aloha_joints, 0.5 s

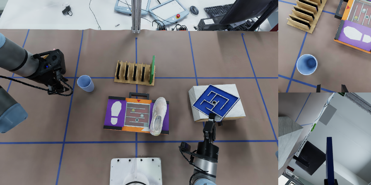R joints -11 -69 120 -203 28 71, 294 -325 240, 95 -32 0, 18 54 82, 13. L joints -51 -105 -123 -88 -126 17, 438 301 265, 7 -16 -98, -96 -27 -2, 42. Camera 191 -3 820, 35 -2 -94, -2 -100 2
[-0.882, -1.840, -2.149, -1.530, -2.195, 0.296, 0.48, -0.188, -1.197, 2.095, -3.548, 0.493, 1.239, 0.14]

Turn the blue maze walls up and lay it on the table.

[-0.817, -1.892, -2.185, -1.503, -2.178, 0.324, 0.47, -0.188, -1.197, 2.095, -3.548, 0.493, 1.240, 0.00]
